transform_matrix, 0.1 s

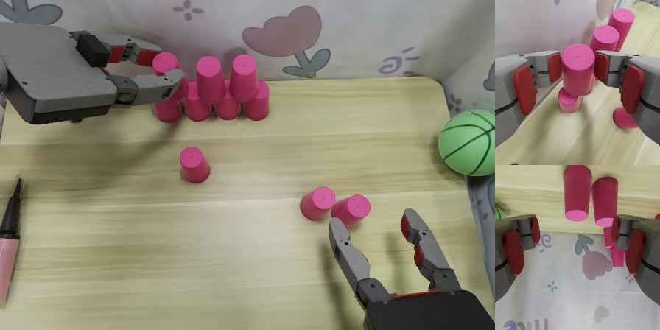R 350 -223 123, 80 6 -59, -8 100 0, 106. L 628 123 169, 46 -58 -67, -78 -62 0, 44. Camera 274 4 707, 30 -4 -95, -3 -100 3
right matrix: -0.589 -0.078 0.804 0.350 -0.049 0.997 0.060 -0.223 -0.807 -0.004 -0.591 0.123; gripper: 0.106
left matrix: 0.419 -0.784 0.459 0.628 -0.528 -0.621 -0.579 0.123 0.739 0.001 -0.674 0.169; gripper: 0.044

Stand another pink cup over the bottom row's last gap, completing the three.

right matrix: -0.591 -0.077 0.803 0.350 -0.048 0.997 0.061 -0.222 -0.805 -0.002 -0.593 0.123
left matrix: 0.414 -0.784 0.462 0.629 -0.526 -0.620 -0.581 0.121 0.743 -0.002 -0.670 0.169
